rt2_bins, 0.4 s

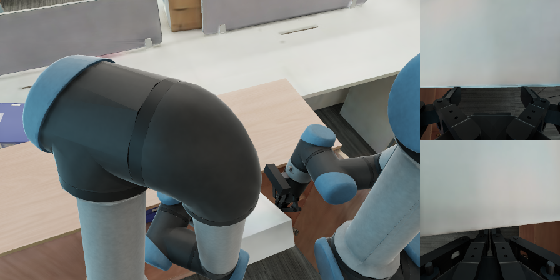R 271 -109 429, -10 27 -96, 99 -1 -11, 1. L 248 72 428, -15 -40 -90, -99 -1 17, 85. Camera -65 233 1263, 61 -22 -76, -35 -94 0

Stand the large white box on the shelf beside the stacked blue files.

0 132 127 109 129 126 130 255 131 127 110 129 125 128 1
